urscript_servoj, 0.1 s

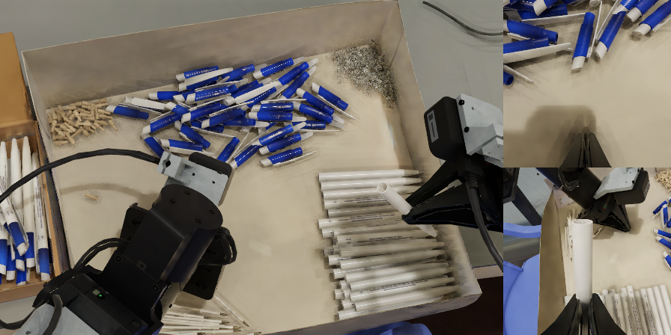R joints -2 90 64 -68 -58 -77, 260 -199 173, 0 85 -53, 96 -15 -25, 8. L joints -50 117 63 0 -10 -14, 331 -11 9, 52 -34 -79, -54 -84 1, 4. Camera 122 -28 856, 29 -6 -96, -20 -98 0
servoj([-0.0406, 1.5690, 1.1158, -1.1858, -1.0143, -1.3509]) # right
rq_move(234) # right
servoj([-0.8672, 2.0361, 1.1019, 0.0067, -0.1748, -0.2372]) # left
rq_move(246) # left

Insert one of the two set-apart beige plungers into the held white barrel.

rq_move(255) # right
servoj([-0.8616, 2.0327, 1.0824, 0.0438, -0.1554, -0.1885]) # left
rq_move(255) # left
